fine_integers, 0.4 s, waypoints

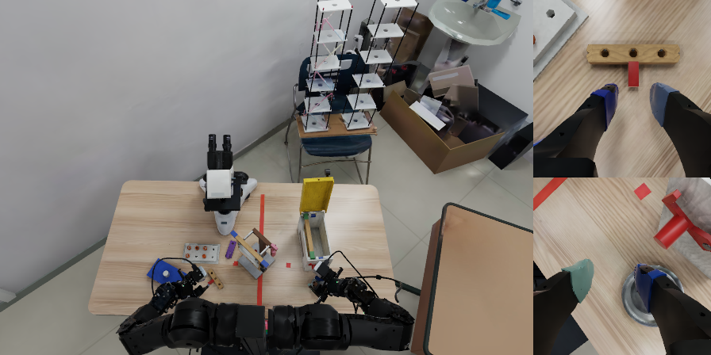R 197 -195 108, 29 56 -77, 78 -61 -14, 35. L 198 215 40, 40 -50 -77, -77 -64 2, 27. Camera -104 -26 1325, 52 1 -85, 3 -100 1
19684,-19547,10806,-23840,-10981,-7435,3461,19770,21489,3980,24458,-11457,8693,2665

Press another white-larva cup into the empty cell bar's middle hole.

20339,-11530,13798,-21460,-6427,-9604,3568,32556,23796,5522,27331,-11601,4795,2660
